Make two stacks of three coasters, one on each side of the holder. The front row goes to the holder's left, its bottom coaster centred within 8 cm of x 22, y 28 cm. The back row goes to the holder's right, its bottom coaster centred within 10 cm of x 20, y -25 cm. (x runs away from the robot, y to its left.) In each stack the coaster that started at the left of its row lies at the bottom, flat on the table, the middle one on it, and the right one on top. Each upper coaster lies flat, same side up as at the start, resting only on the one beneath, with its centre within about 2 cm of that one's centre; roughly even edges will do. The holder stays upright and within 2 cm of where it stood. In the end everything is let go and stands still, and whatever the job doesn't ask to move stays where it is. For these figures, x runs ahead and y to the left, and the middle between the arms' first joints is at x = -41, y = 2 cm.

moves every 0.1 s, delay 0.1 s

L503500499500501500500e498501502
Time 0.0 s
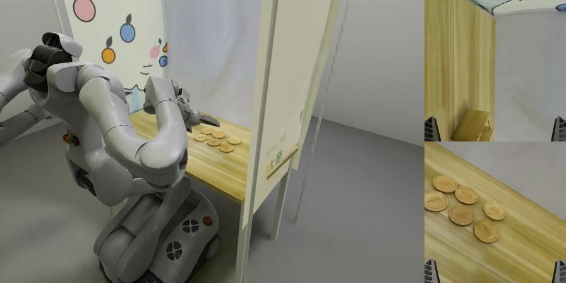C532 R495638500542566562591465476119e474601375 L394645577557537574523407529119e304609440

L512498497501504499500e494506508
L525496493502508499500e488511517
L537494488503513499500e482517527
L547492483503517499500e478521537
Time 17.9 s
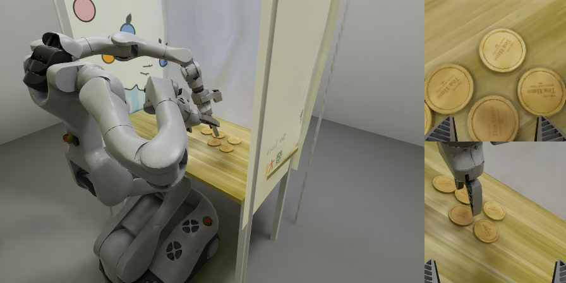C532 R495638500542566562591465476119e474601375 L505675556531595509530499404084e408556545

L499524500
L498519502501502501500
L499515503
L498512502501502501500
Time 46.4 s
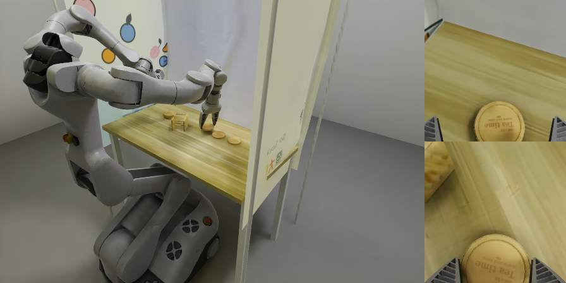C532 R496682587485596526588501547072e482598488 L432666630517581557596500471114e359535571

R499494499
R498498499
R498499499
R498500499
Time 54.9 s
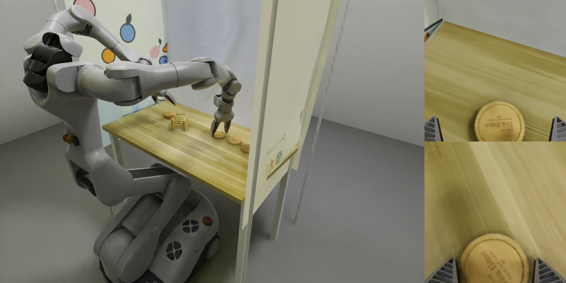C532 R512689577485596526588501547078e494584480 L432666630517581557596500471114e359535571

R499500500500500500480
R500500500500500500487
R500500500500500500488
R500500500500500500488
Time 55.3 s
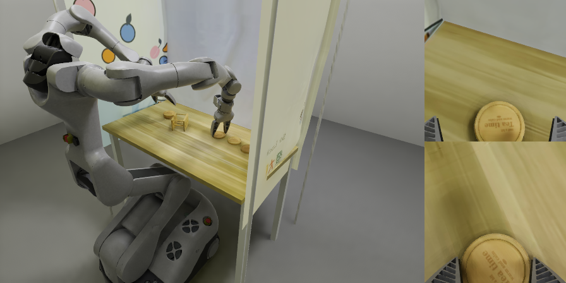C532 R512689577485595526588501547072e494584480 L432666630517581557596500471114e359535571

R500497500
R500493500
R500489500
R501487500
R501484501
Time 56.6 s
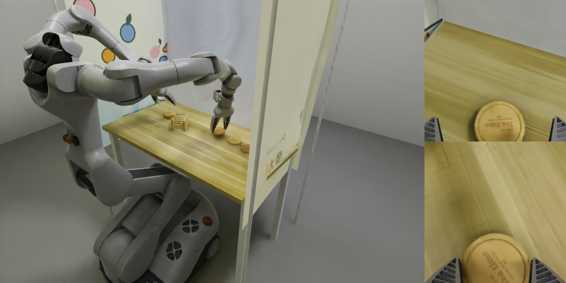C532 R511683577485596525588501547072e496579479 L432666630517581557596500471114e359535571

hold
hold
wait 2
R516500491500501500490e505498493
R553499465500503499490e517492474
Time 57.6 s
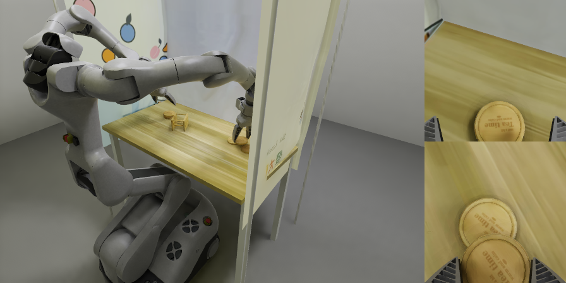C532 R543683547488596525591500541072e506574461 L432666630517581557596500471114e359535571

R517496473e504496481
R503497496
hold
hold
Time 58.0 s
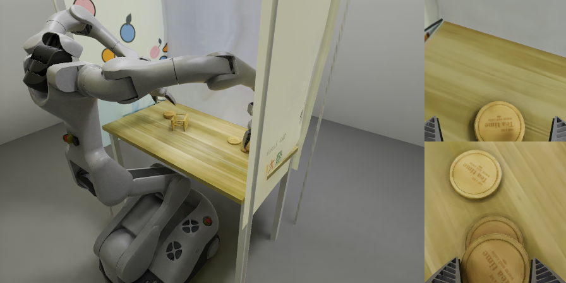C532 R552682536488596527592501539072e509572451 L432666630517581557596500471114e359535571

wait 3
R497503505
R496505509
R495506510
R496507509
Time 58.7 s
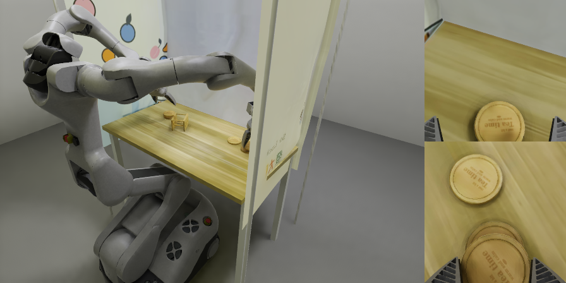C532 R550682538487595527592501539072e508572453 L432666630517581557596500471114e359535571

R496507508
R497506507
R498507505
R498508504
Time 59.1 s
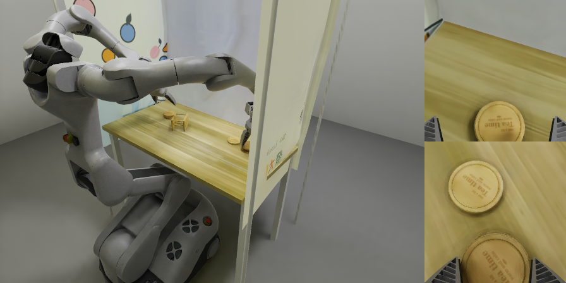C532 R549684541487595527592501540072e508574455 L432666630517581557596500471114e359535571

R499507503
R499505502
R499505501
R499504501500500500519
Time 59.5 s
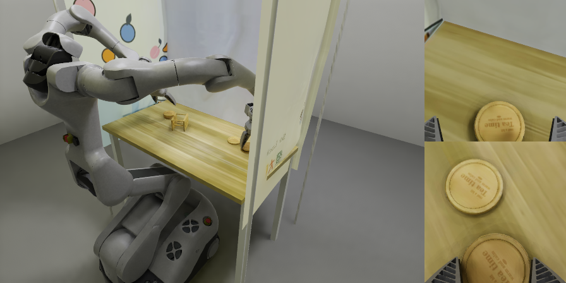C532 R549686541487596526592501539072e507575456 L432666630517581557596500471114e359535571

R499503501500500500519
R500498502500500500514
R500494501
R499489501
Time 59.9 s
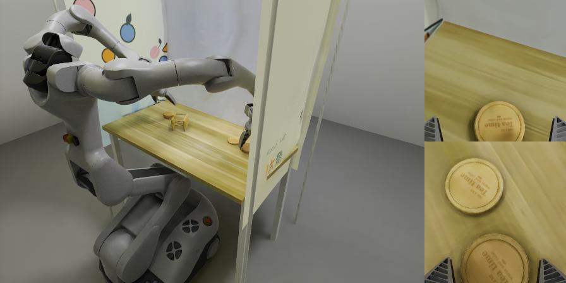C532 R549686542487596526592501539088e507575457 L432666630517581557596500471114e359535571

R500486500
R501488499
R501494498
R501499498
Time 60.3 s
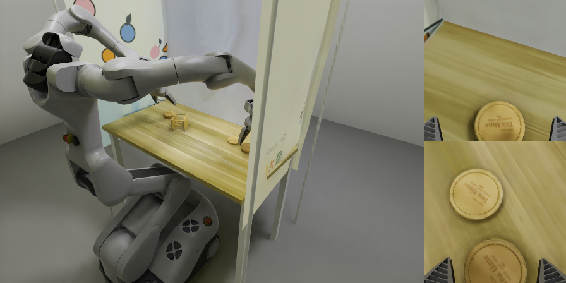C532 R548681542487595527592501539088e508573456 L432666630517581557596500471114e359535571

R501501497
R501501497
R501501498
R501501498
R501501498
hold
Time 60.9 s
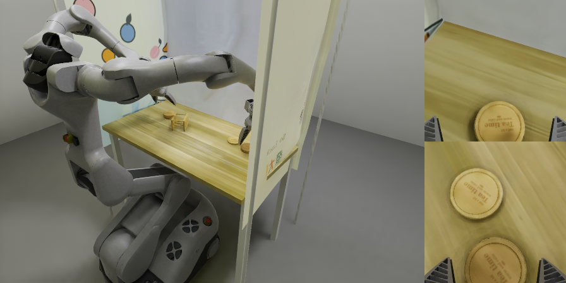C532 R549681542487596527592501539088e507572457 L432666630517581557596500471114e359535571

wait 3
R486501519e497499511
R458503552e490495533
R447504559e486494538
R467503533e492496522
R491500509
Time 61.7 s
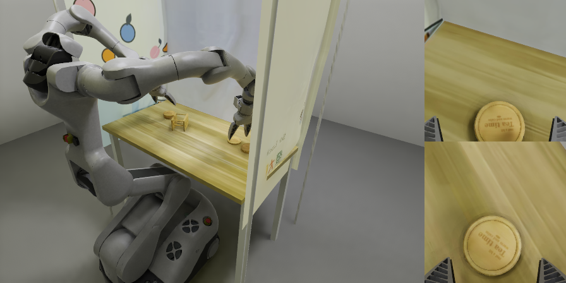C532 R535682557487596526592502539088e504571466 L432666630517581557596500471114e359535571

R501499502
R501499502
R500499502
hold
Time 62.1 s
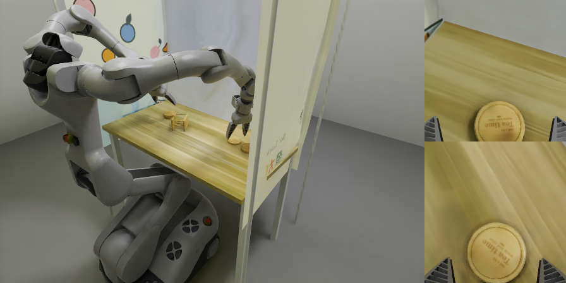C532 R534682558487596526592502539088e504571467 L432666630517581557596500471114e359535571

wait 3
R499504504
R497508508
R494510508
R493511507
R494512506
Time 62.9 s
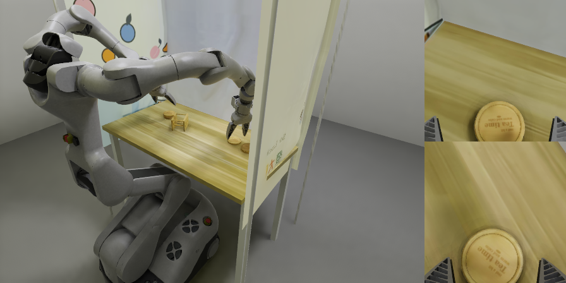C532 R534684561488596526592500539088e502573470 L432666630517581557596500471114e359535571

R494512504
R494511502
R495509501
R496508501
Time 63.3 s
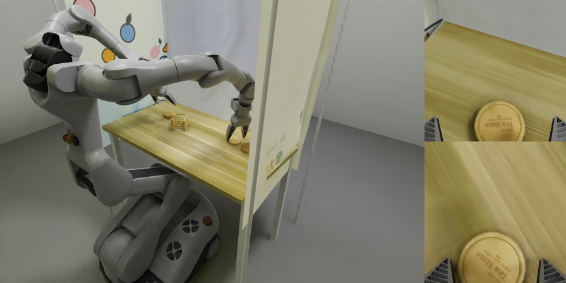C532 R534688562488596526592500539088e501577471 L432666630517581557596500471114e359535571

R496504501501500501496
R495501500
R497500501500500501491
R499498502500500501494
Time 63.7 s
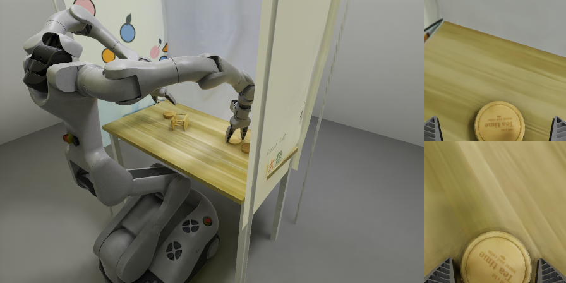C532 R533690562488596527592501539083e501578471 L432666630517581557596500471114e359535571

R498500501
R497502500
R498501500
hold
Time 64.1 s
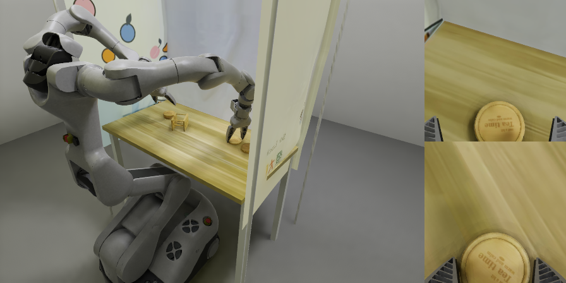C532 R533689562487596527592501539078e501578471 L432666630517581557596500471114e359535571

R499500501500500500480
R499500500500500500480
R500500500500500500487
R501500500500500500487
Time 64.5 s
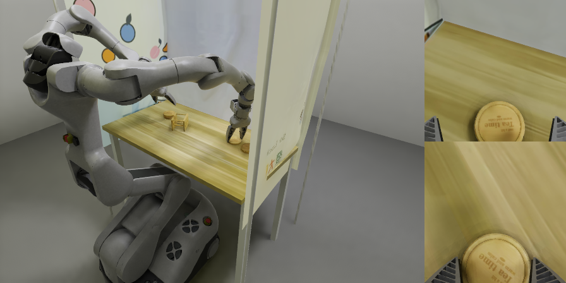C532 R532689562487596527592502539072e501578472 L432666630517581557596500471114e359535571

R501500500500500500487
R499497500
R499493500
R501488500
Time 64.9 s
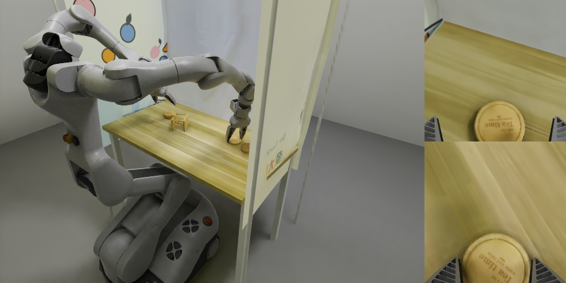C532 R532689562486595526592502539072e501578471 L432666630517581557596500471114e359535571

R504484500
R503488499
R503488498
R503486498
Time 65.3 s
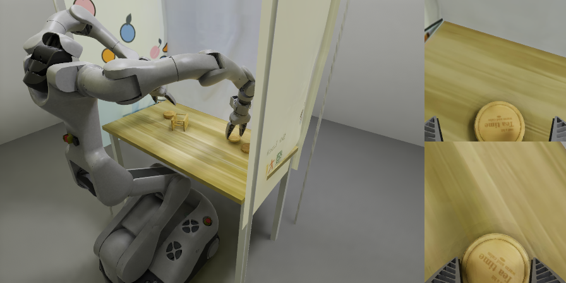C532 R532685563486595527592502539072e502574471 L432666630517581557596500471114e359535571

R503483499
R503487499
R503493499
R503498498
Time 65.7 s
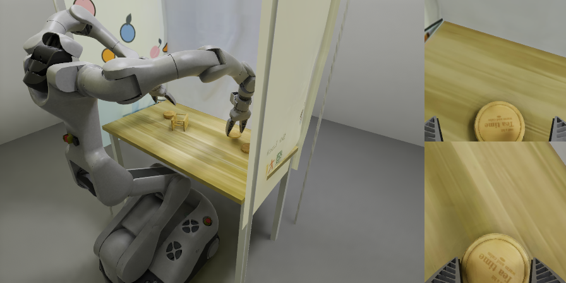C532 R532680563487595527592502539072e502571470 L432666630517581557596500471114e359535571

R502499497
R502500497
R503499498
R504499499
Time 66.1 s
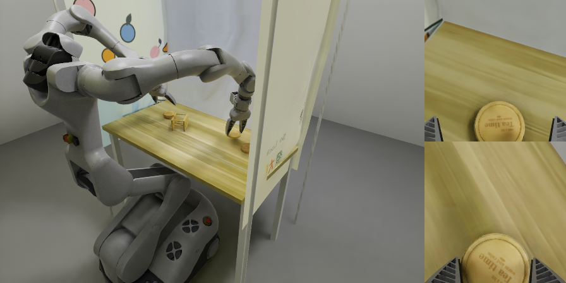C532 R532680562486595527592502539072e502571470 L432666630517581557596500471114e359535571

R503499499
hold
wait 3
R515499484e506496488
R545498448500500499490e515490464
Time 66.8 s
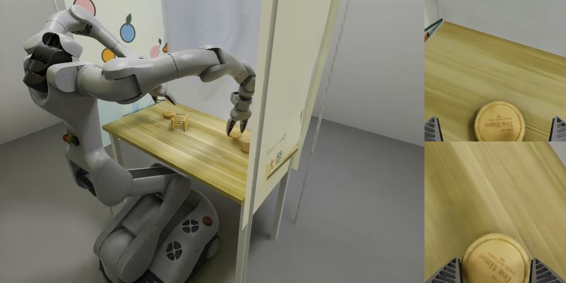C532 R533680561487596526592502539072e503570468 L432666630517581557596500471114e359535571

R559497421e520486444
R543496430e515489449
R517495469e506495475
R503496496
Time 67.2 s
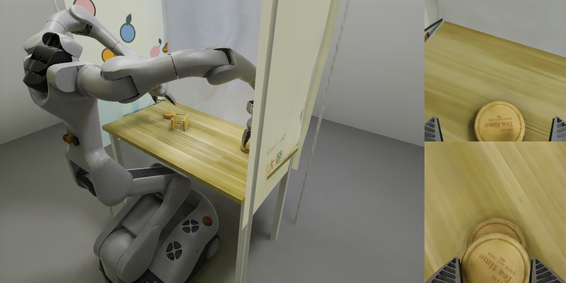C532 R551680535488596526592501539072e508567453 L432666630517581557596500471114e359535571

R499499503
R499499502
R499499502
R499499502
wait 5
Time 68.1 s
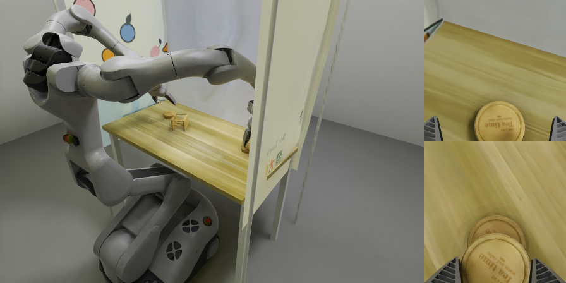C532 R551679535488596526592501539072e509566452 L432666630517581557596500471114e359535571

R499503505
R497505510
R496506510
R496508509
R496509509
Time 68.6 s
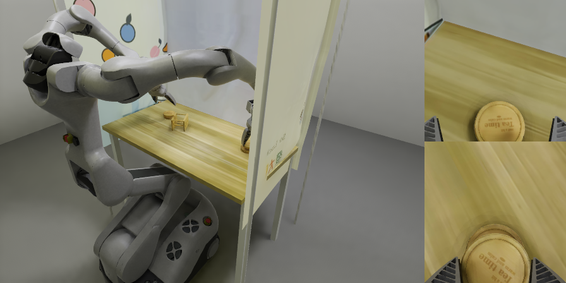C532 R550680538488596527592501539072e508568454 L432666630517581557596500471114e359535571

R496509507
R498509504
R499508502
R499507501
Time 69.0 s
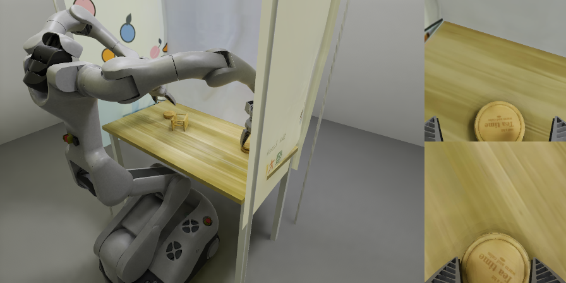C532 R549683541488596527592501539072e508570456 L432666630517581557596500471114e359535571

R500505500500500501519
R500502500500500501519
R498498500500500501514
R498495501
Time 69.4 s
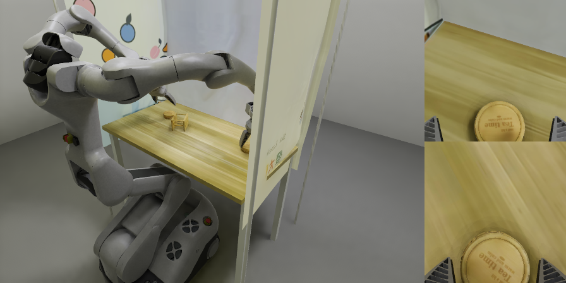C532 R550684541487596527592501539088e507571457 L432666630517581557596500471114e359535571

R497490499
R497486496
R499487495
R500487495500500499527
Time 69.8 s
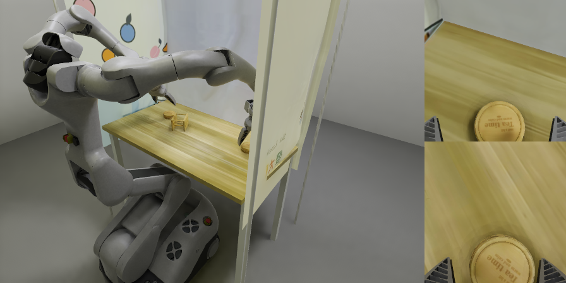C532 R547680540486595527592502539088e508568455 L432666630517581557596500471114e359535571

R500487494500500499527
R500485495500501499514
R500485495
R501490496
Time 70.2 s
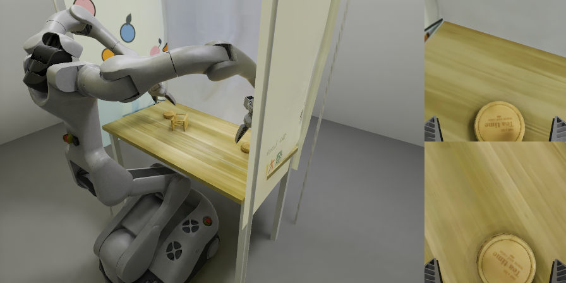C532 R546675539486595527592502539114e509563452 L432666630517581557596500471114e359535571

R501491496
R500489494
R499486494
R500486494
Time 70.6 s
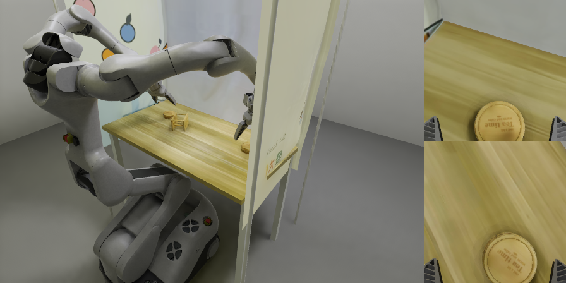C532 R545670537486595527592502539114e509559449 L432666630517581557596500471114e359535571

R501488495
R502494497
R502499498
R502501498
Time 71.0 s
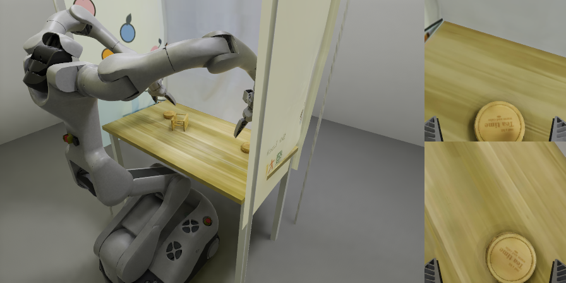C532 R545667537487595528592502539114e509556447 L432666630517581557596500471114e359535571

R502501497
R502501497
R501501499
R501500500
hold
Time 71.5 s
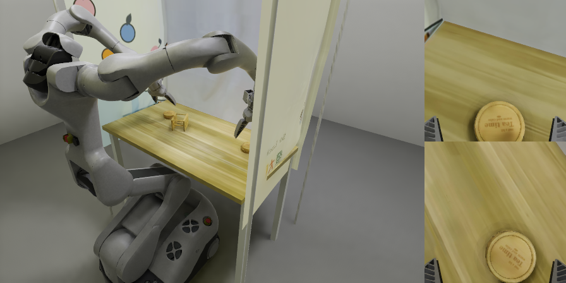C532 R545667536487595527592502539114e509556447 L432666630517581557596500471114e359535571

hold
hold
hold
hold
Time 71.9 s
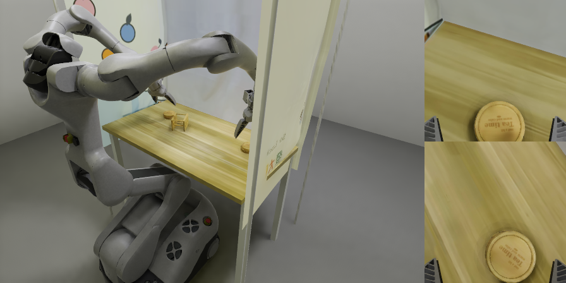C532 R545667536487595527592501539114e509556447 L432666630517581557596500471114e359535571

hold
hold
hold
hold
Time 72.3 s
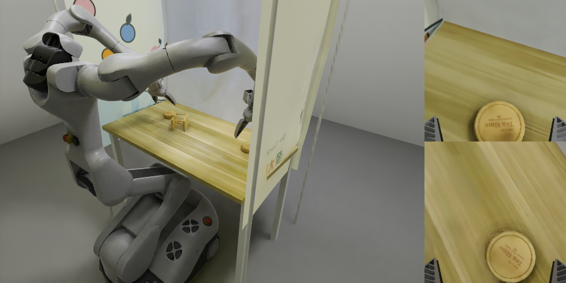C532 R545667536487595527592501539114e509556447 L432666630517581557596500471114e359535571

hold
hold
hold
hold
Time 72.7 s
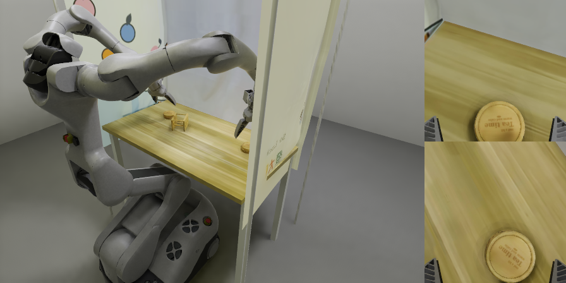C532 R545667536487595527592501539114e509556447 L432666630517581557596500471114e359535571

done
